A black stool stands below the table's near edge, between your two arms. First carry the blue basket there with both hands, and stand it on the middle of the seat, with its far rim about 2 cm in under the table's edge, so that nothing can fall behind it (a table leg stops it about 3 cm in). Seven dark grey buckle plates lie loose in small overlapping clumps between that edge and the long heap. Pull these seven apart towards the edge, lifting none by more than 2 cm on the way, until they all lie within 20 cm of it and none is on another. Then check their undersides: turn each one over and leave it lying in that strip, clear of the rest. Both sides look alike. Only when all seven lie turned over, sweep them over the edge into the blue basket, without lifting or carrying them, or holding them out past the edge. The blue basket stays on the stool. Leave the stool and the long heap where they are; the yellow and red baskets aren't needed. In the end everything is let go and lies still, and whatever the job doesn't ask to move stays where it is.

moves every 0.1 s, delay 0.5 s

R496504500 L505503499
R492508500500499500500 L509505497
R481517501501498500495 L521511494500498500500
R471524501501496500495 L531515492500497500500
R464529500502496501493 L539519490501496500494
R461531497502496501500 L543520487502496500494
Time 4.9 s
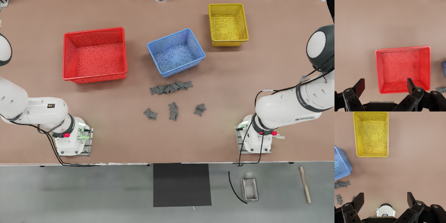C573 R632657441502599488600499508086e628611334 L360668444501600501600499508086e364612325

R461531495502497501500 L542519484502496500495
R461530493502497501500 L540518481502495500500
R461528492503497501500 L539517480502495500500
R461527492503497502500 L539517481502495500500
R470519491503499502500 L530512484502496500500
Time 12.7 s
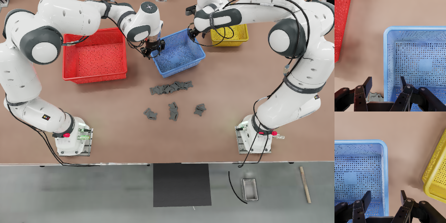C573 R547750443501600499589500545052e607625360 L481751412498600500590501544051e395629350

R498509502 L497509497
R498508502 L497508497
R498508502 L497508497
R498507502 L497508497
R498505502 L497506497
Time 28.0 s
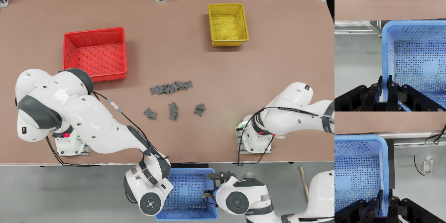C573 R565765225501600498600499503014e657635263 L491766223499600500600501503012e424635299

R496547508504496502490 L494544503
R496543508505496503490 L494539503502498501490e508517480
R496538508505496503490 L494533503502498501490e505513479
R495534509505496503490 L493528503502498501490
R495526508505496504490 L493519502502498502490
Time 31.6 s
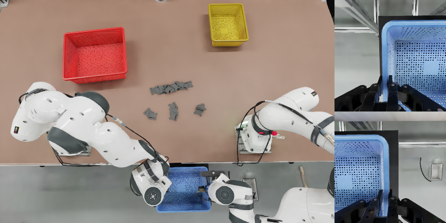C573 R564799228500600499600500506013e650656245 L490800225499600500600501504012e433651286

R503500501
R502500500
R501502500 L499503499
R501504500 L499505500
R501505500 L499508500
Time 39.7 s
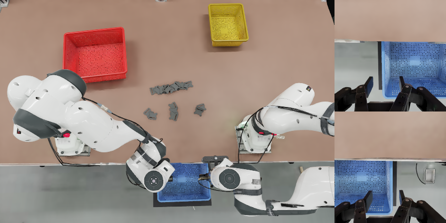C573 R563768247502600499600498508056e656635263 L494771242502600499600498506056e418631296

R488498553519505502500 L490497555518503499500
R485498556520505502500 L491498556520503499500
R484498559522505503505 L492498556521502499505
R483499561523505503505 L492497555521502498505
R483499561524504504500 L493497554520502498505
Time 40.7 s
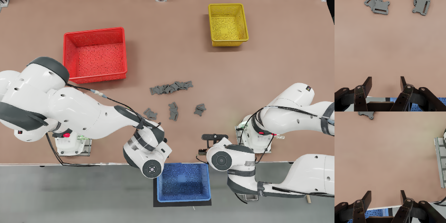C573 R563767280510597522599490499061e653635262 L486769278496595531600504502060e411624299

R482496561524504503500 L494499552520503498500
R481496560524503503505 L496500552520503498505
R480495559524503503505 L497502552520503498505
R478495557524502503500 L498504551519503498505
R477495558525502503500 L499506546518503498500
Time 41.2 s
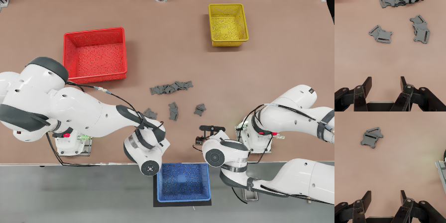C573 R561770299513591539599489492061e649643253 L483770297495586551600505501061e412625299

R477496559525502503500 L499508541517504498500
R477496558525502503500 L500508537517504498500
R479494544521501503500 L502506525513504498500
R480496539520500502500 L504508518511504498500
R481498535519500502500 L507509514510504497500
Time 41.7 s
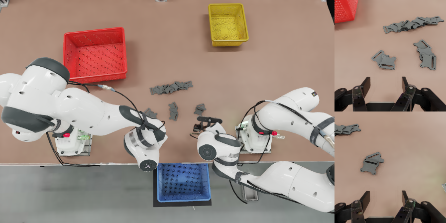C573 R559771318517582554598489485066e642653245 L480770316495574567600506501066e413626298

R482499533518500502500 L508509514510504497500
R483499529517499503500 L510508511509503497500
R483500526516499503500e494542489 L511507510508503497500
R484501522515499503500 L512506508507503497500
R485502519515499503500 L512504508507504497500e507510485
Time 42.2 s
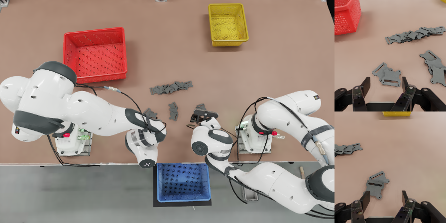C573 R557773331521573565597490480066e634664239 L477773325494565576600508500066e418630297

R485503517514499503500 L512503507507504496500e506509485
R486502516513499503500 L512502506506504496500
R486502516512499503500 L511502504505504496500
R487502516512499502500 L511502504504503496500
R487502515511499502500 L511501505504503497500
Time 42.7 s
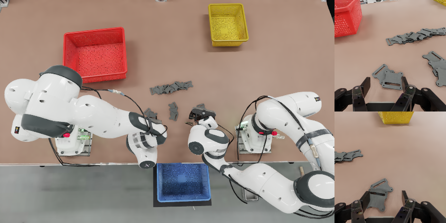C573 R556775337522568570597491478066e630671237 L477776327494561579600509501066e421632296

R487500514511499503500 L511500505503503497500
R488498513510499503500 L511500505503503497500e502504490
R488496512509499503500 L510500504503503497500e502504490
R489496511509498503500 L509501503503503497500
R489496510509498503500 L507503499501503498500
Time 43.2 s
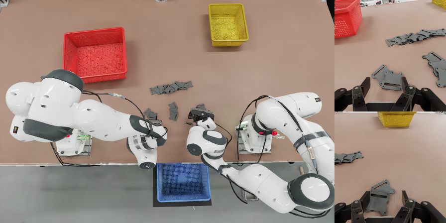C573 R555778339523564573597491477066e628675236 L477777328494559580600509501066e421633293

R489496510509498503500 L504504499
R490496510508498502500 L502502500
R492496509507498502500
R494496506504499501500
R497497503
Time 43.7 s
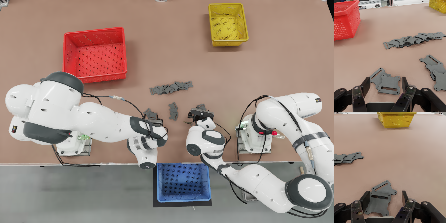C573 R555778340523563574597492477066e627677235 L479776329497557582600507499066e421634292

hold
R502500497
R502500496
R502500496
R502500496
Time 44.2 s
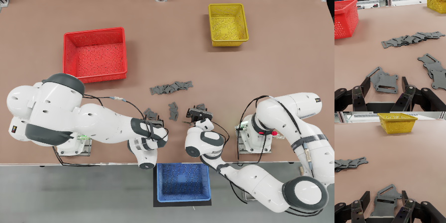C573 R552777343520558579597496478066e628682235 L480777329498557582600506498066e422635291

R503500496
R503500496
R503500496
R503500496
R503501497
R504501498
R504500499
R503500501
R503499502 L498500500
R503499503 L498500500
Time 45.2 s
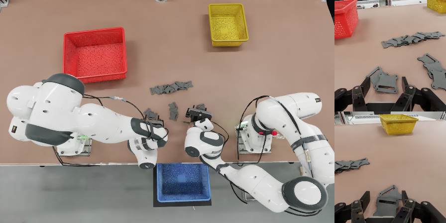C573 R551777342520558579597497478066e628683235 L480777329498557582600506498066e422635291

R502499502 L497500501
L497500501
L498500501
hold
hold
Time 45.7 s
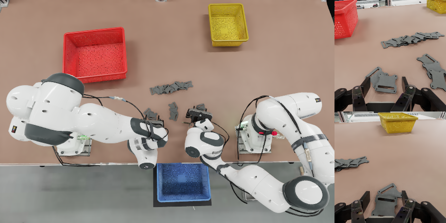C573 R552777342520558579597496478066e628681235 L480777329499557582600506498066e422635291

hold
R499502500501499501500 L499502500
R499503501 L498504501500499500500
R498505501501499503500 L498506501
R498507501502499503500 L498509501500498500500
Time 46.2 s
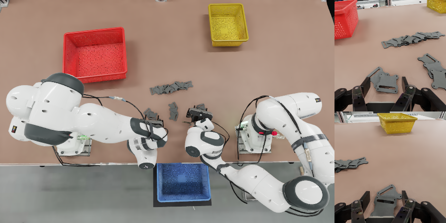C573 R552777342521558579597496477066e628681235 L480777329498557582600506498066e422634291

R498509501502499503500 L499511500
R498510501501498502500 L499512500e507509491
R497511501 L500515499e508511489
R496512502 L499517500
R496512502 L500517500
R495512502 L500517500502498499500
R495511502 L501514499502498499500
R494510502 L502512499502498499500
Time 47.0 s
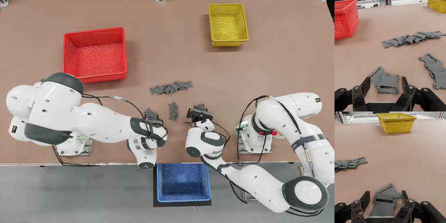C573 R553779342520558579597497477066e628682235 L479777329498558582600506498066e422634291

R494509502 L503510499502497498500
R494509502 L503510499502497498500
R494509502 L504509500502497498500
R494509502 L503509499502498498500
R495509502500500502460 L502508498501498499460
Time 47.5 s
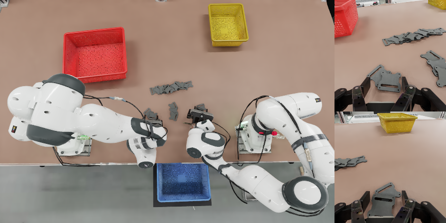C573 R553780342520557580598497478066e628682235 L478780329498558581600508497066e423636290

R495507502500500502460 L501506498500498500460
R495504502501500501461 L500504499499499500461
R497504501501500500475 L496505502499499502475
R497504501501500500476 L495505502499499502475
R497504501501500500476 L495505502499499502475
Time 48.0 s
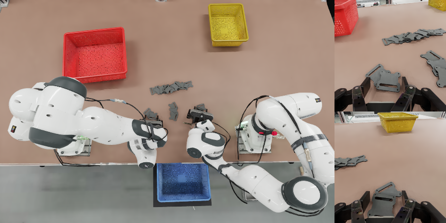C573 R553781342519558579598498478065e628682235 L479781329498556583600505499064e423637289

R497504501 L495505502
R497504501 L495505502
R497504501 L495505502
R497504501 L495505502
R497504501 L495505502
R497504501 L495505502
R497504501 L495505502
R497504501 L495505502
R497504501 L495505502
R497504501 L495505502
R497504501 L495505502
R497504501 L495505502
R497492501 L495493502
R497481501 L495482502
R496481497500499499490 L496482498
R497482493500498499490 L498482494499499501490
R497485483501495498490 L501482484500498500490
R498488474501493497490 L503483475500498499490
R497490467501491497490 L505484468501497499490
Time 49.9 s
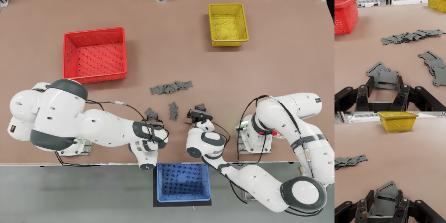C573 R552781342518558579598499478051e627682235 L480781329498556583600504499051e424638288

R496490463502491497490 L506486464501497499490e494501482
R495490462502491497490 L507488463502496499490e496505480
R495490463502492498490 L508491464502497499490
R494489464503492498490 L510493466503497500490
R494487466504492498490 L510495468503496501490
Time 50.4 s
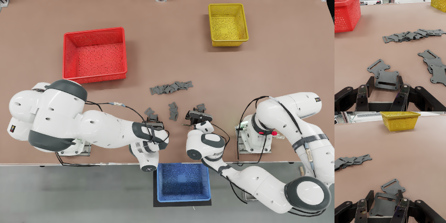C573 R549779338515559579598501481051e631682235 L481780325496558581600503502051e423638286

R494487466504492498490 L510495468502495502490
R493486465504492498490 L510495467502495502490
R493486465504492499490 L510495466502495502490e504516481
R493485465504492499490 L510494466501496503490e502517480
R493485465504492499490 L510493465502496503490
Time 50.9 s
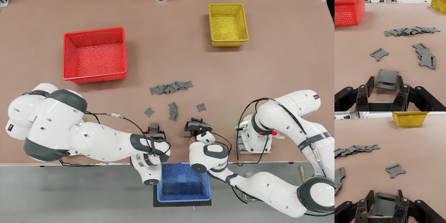C573 R546780322505560580600500494051e641681236 L484778308495558581600499507051e422640279

R493485466504492499490 L511492466502496503490
R493485466504492499490 L511493467502496503490
R493485466504492499490 L511495468502497503490
R493486466504492500490 L511497469501497503490
R493487466504493500490 L509499469501497503490
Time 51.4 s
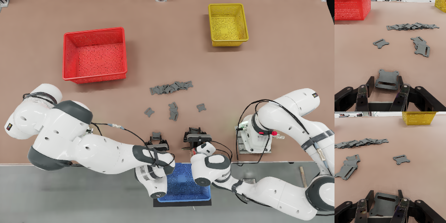C573 R543780309498560580600499503051e647681237 L487779296490559580599499513051e424645273

R493489468505494500490 L507499475501498504490e502521484
R492491469505496500490 L506498481501499504490e500517485
R493491475505497500490 L505497490501499503490
R493492479504498501490 L504497496
R494494488504499501490 L502497499
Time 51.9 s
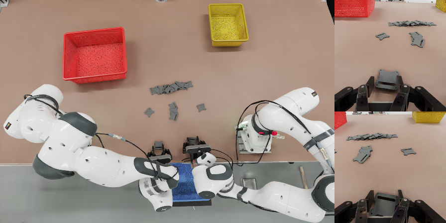C573 R540781294489561578599499515051e651681238 L491780282487558580598498518051e425653266

R495495494505499501490 L501497501
R496495498505499501490 L501497501e498502496
R496495498505499501490 L501497501e498502496
R496495499504499501490 L501497501500500502516
R496495499504499501490 L501496501501501501516
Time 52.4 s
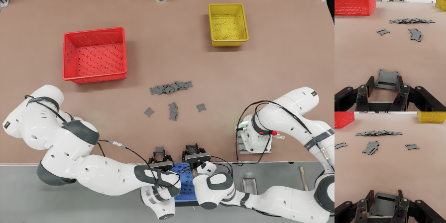C573 R539781285487561578598498518051e652681238 L492781277485557581598499519051e425658262

R496495499504499501490 L500496500501501501516
R496495499504499501490 L500496501501500501508
R496495499504499501490 L499496501
R496495500504499501490 L499497502
R497495501503500501490 L499498501
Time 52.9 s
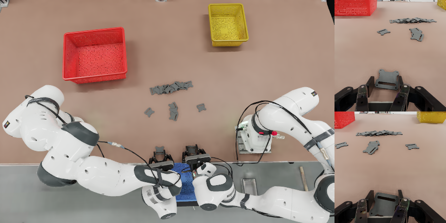C573 R539781285487561578598498518051e652681238 L492781277484557580598501519058e425659261

R498496503
R499496504
R500496503
R500497501
R501497500500500500517
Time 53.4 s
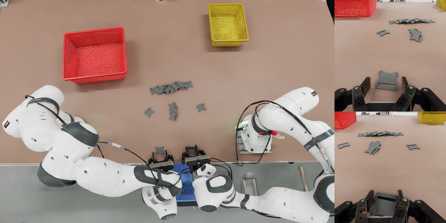C573 R538781283486559579598499519051e652682238 L492780277484557581598501519067e425659261

R501498500500500500517
R501498499500500500517
R501498499500500500510
hold
hold
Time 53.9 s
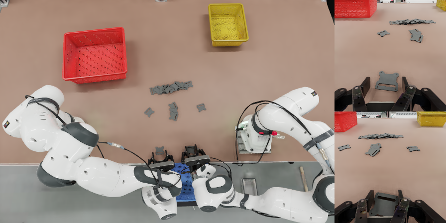C573 R537780284486557581598499519051e652683238 L492780277483556581598501519067e425659261

hold
hold
hold
hold
hold
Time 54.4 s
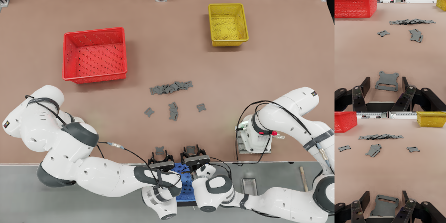C573 R537780284486557581598499519067e652683238 L492780277483556581598501519067e425659261

L500494501
L500489501
R500494501 L504479510499503500500
R500488502 L507471519499505500500
R502482509 L510471532499508501500
R505479516 L512475543499511500500
R509479521 L512482545499512500500
R513484532498499497500 L511490548498513500500
R516490540498498496500 L511494549498513501500
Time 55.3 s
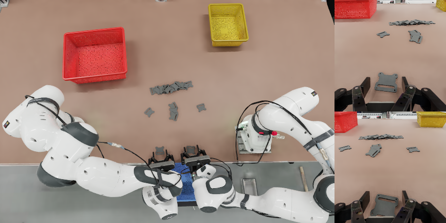C573 R537779284485557581598499519067e652683238 L493778278483556581598502519067e424658262

R517495542497497496500 L510496547498513501500
R518499545496497496500 L511496546498514501500
R520503546495497496500 L511495546498514501500
R521507544494498496500 L510495542498514501500
R522510544494498496500 L510495543497514501494
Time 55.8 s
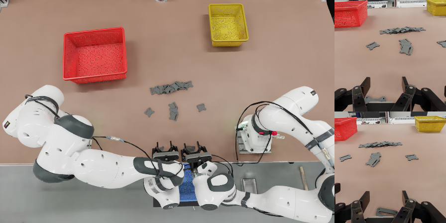C573 R537771291485554583599501517067e655682239 L500772293490555583599503509067e424652266

R521510545494498497500 L510495543497514501494
R520510542494498497500 L509496541497514502495
R520509544494498497500 L507498538497513502500
R520509545494498497500 L506500534496513502500
R520509543493498497500 L505501529496512502500
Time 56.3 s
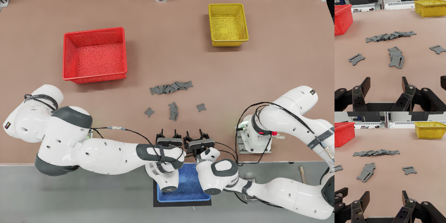C573 R541768307484553584598500518067e657680240 L505772309499554584600505499066e425648271

R520510545493499497500 L502505521496511501500
R520510545493499496500 L499508514497510501500
R520509543494499496500 L497511508497509501500
R519511539494499497500e468483495 L496511504497508501500
R517512532494499497500 L496511501497507500500
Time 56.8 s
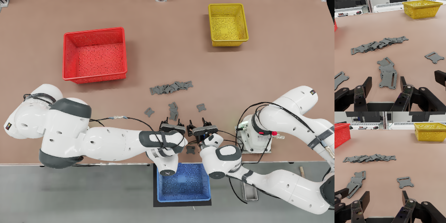C573 R545768325483552583598500520067e656678240 L512772327508554584599507486061e426646276

R515512526495499498500 L497510501497506500500
R513510519495499498500 L497510501497505500500
R512512513495499498500 L497509500497505500500
R511513508495499498500 L497508500497504499500
R510514505495499499500e485494499 L497507499497504499500
